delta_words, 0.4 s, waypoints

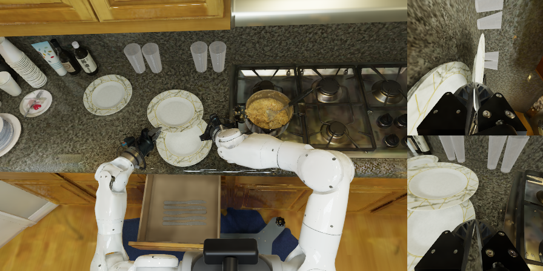R -50 1044 586, -27 70 66, 92 0 38, 0. L -268 1039 583, 43 35 83, 16 -94 31, 3. Camera 1144, -7 88 46, 100 8 0

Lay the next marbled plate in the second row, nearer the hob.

L left 34 down 19 away 113 ccw 3 close 3
